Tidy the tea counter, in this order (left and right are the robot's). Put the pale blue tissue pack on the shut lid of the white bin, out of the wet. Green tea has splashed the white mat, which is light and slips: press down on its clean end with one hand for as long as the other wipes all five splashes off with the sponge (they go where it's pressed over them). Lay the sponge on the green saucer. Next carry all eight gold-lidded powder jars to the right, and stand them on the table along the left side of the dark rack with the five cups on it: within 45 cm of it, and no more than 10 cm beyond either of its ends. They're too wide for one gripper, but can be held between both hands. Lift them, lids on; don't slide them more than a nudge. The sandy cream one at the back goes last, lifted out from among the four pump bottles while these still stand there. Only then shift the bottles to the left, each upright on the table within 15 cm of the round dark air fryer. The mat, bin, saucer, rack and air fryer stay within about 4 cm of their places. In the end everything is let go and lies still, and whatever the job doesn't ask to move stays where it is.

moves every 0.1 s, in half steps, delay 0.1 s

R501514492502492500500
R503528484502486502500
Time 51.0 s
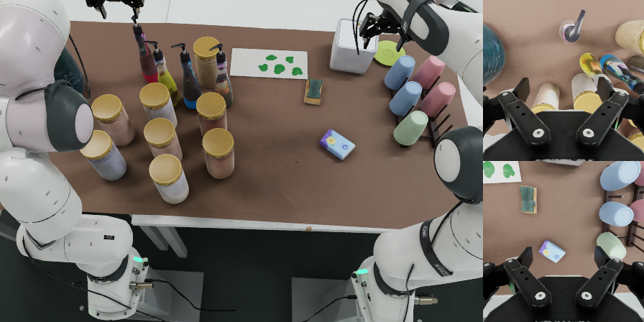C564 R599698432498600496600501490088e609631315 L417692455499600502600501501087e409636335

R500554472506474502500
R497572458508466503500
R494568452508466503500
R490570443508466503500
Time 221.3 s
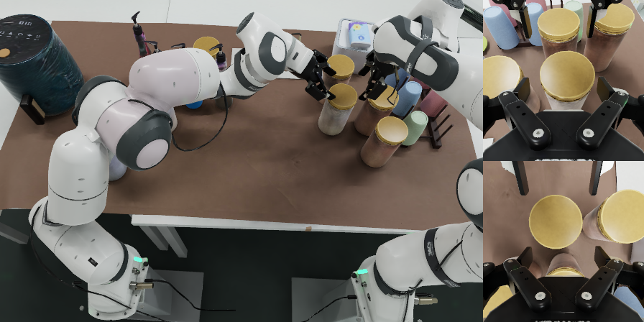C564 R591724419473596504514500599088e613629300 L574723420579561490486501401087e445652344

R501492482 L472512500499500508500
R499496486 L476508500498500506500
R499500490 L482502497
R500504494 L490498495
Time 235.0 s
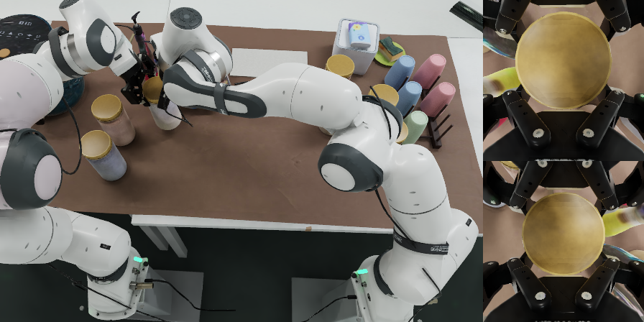C564 R447729413470595508521498598083e563660337 L437729415533594494477502403082e404630306

R593482453499494508490 L599482451496490502490
R595484457499496510490 L601484454496492500490
R599484459499496510490 L607484456496492500490
R580484464499496510490 L588484463496492498490
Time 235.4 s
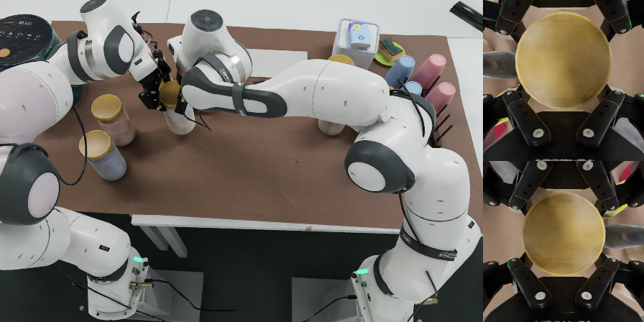C564 R460728408471595507519499598083e573649332 L450728410532595494480501402082e405630302

R582482466501496510490 L590484465498492496490
R584482468501496510490 L592484465498492496490
R592482467501496510490 L600484464498492496490
R576482470501496510490 L584482470498494496490
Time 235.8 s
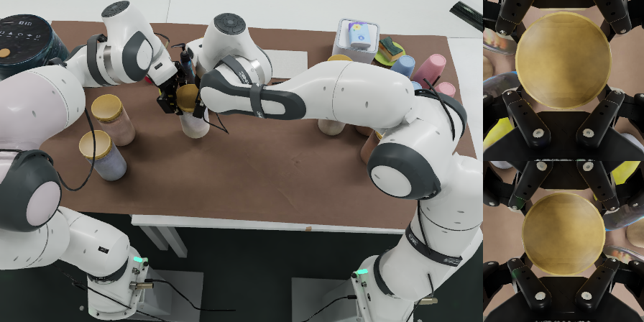C564 R472728405471595506517499599083e581642326 L462728407531595495482500402082e406630302

R580482472501498510490 L588482471498494496490
R584484474501498510490 L592484473498496496490
R594484475501498510490 L602486474498494496490
R581486480501500510490 L589486479
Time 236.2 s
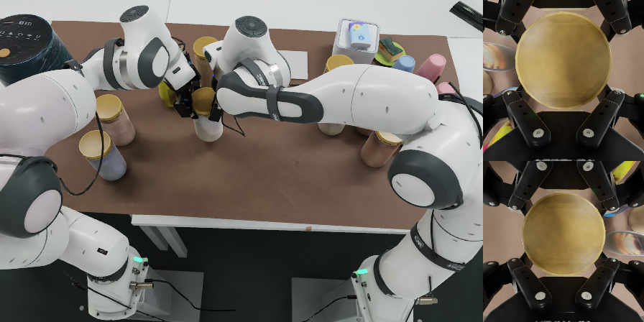C564 R483728402471595505515500599083e587637320 L473728404531595495484500401082e407630301

R585486482501502510490 L593488483
R589486483499502510490 L599488485
R601486484499502510490 L609488486498498496490
R585486490501502510490 L596486491
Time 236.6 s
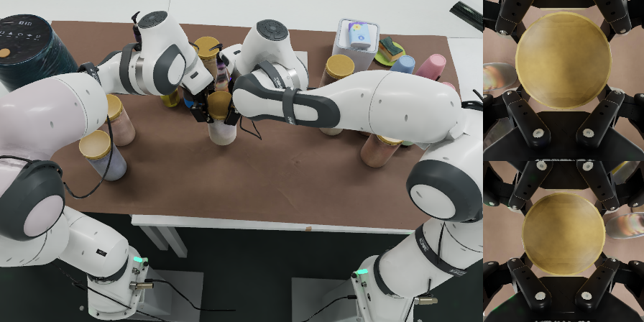C564 R494728399471596504512500599083e593633314 L484728400532595496487500401082e409630302

R591486489501504510490 L600486491
R593486487501504510490 L604486490
R603486486501502510490 L611486488498500498490
R587486487501504510490 L596486491
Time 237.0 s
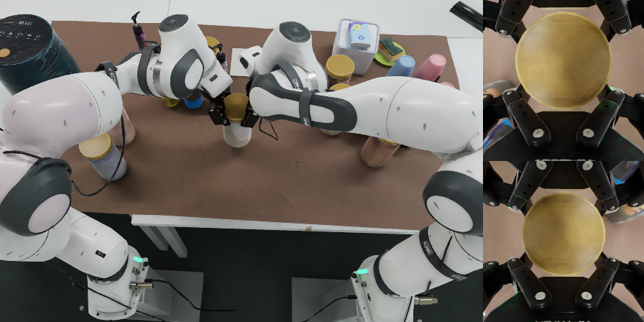C564 R506728398470595503511500599083e598631307 L496728399532595496488500401082e412630305

R591486485501504510490 L599486489
R593486485501502510490 L603486488498500498490
R603488484501500510490 L611488486
R585488486501502510490 L593488489
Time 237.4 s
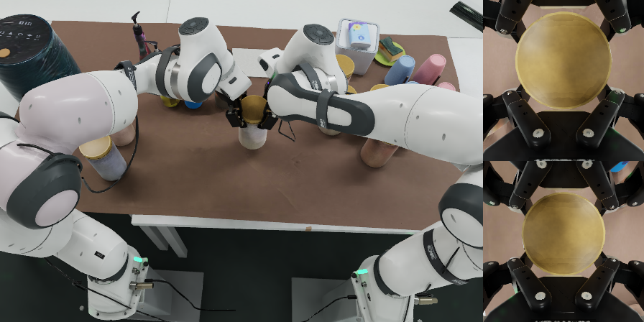C564 R518728396470595503510500600083e603629301 L508728397534594497489500401082e416630309

R589488485501502510490 L597488489498500502490
R591488485501502510490 L599488489
R601490484501500510490 L609488486500498504490
R585490486501502508490 L593488489
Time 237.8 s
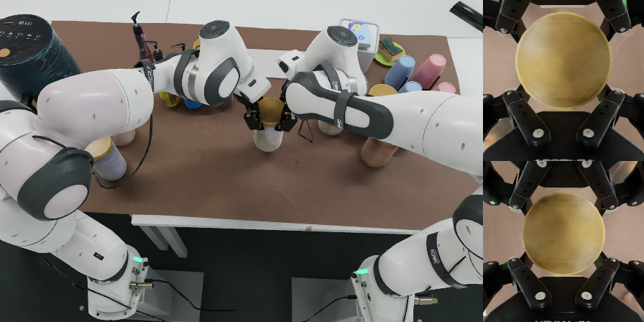C564 R530728394470595502508500600083e607629295 L520728395534594497491500400082e420631314

R587492483501502508490 L595490487
R589492483501502510490 L597492487500500502490
R599494483501502510490 L607492486
R583492486503502510490 L591492489
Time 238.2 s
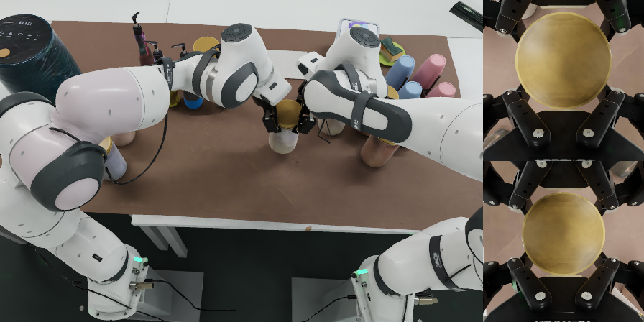C564 R542728392470595501506501600083e611629289 L532728393534594497493500400082e424633318

R587494485503504510490 L596492491500500502490
R591494485503502510490 L600492491
R601496484503502508490 L609494488
R585494486503502508490 L594494491500500502490
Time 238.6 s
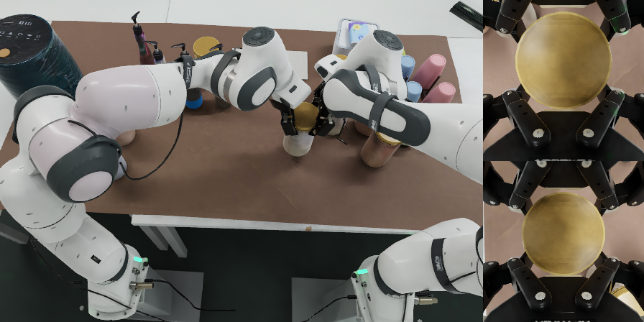C564 R553728391469595501505501600083e614629284 L543729391534594497494499400082e429636323

R589496485502502506490 L598496491500500502490
R593498487502500506490 L602498490502498502490
R603500486504500506490 L610500490
R585500488504502506490 L594498493
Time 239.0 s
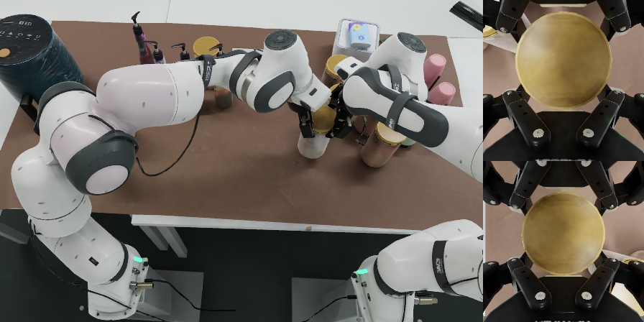C564 R565729390468595500503502600083e617630280 L555730390534594498496499400082e436639328

R587508487504502504490 L596506493502500502490
R589514489504500504490 L596514493502498502490
R575514490 L584514494
R560524492 L568522497
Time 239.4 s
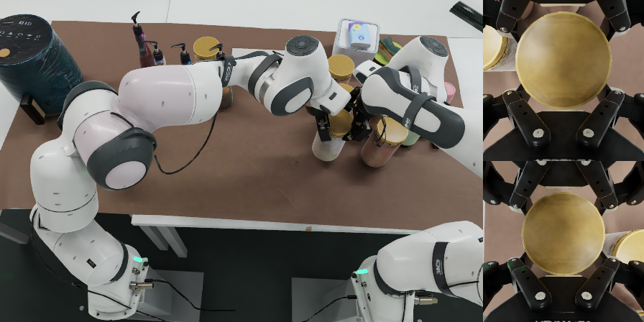C564 R577732388468595499501502600083e618631277 L567732388535594498498499400082e442644332

R542530495504502504490 L550530500
R524526498504502504490 L532526504
R514522501506502504490 L523522506
R508518505506502504490 L517518511
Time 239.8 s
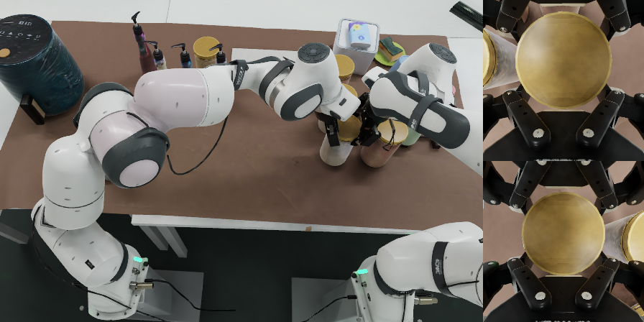C564 R582736387468595498502503600083e619631277 L572736387535594497498498400082e447648335

R507518508506502504490 L513518511
R505518508506500504490 L513518511
R502518506506500504490 L511518511
R502514506506500506490 L511514511
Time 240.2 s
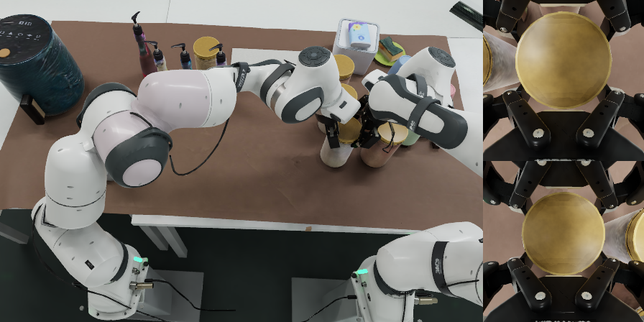C564 R583738387468595498502503600083e619630278 L573739387535594497498498400082e448649335

R500508506506500506490 L509508509
R500504506506500506490 L509504509
R498502506506500506490 L507502510
R502502506506500506490 L505500510
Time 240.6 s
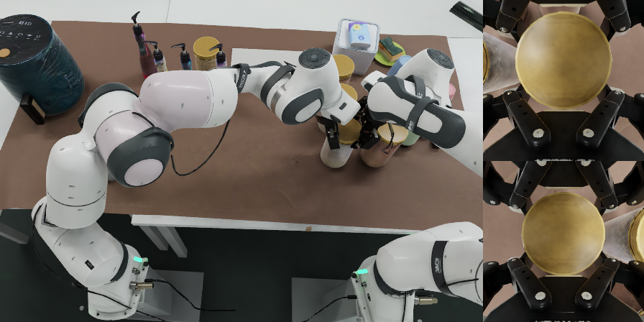C564 R583740387468595498502503600083e619630279 L573740387535594497498498400082e448649335

R504502506506500506490 L501500510
R512500503504500506490 L493500509
R520500501504502506490 L484500507
R530500500504502506514 L474500506502500504514
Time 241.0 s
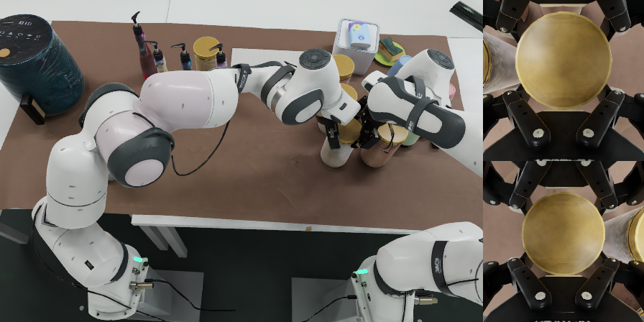C564 R584740387469595499501502600083e619630279 L574740387535594498498499400082e448649335

R538498501502502506505 L462498507502500504505
R540492499502502506505 L456492505500500504505
R540488495 L452486506
R525472490 L454468507
